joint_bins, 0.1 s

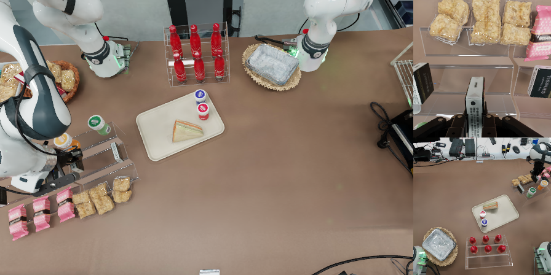R joints 6 22 0 -98 -4 104 -15, 577 41 209, -26 -10 -96, 39 -92 -1, 18. Camera 818 540 949, -38 -3 -92, 4 100 -4

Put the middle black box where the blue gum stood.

128 130 128 125 128 133 128 52
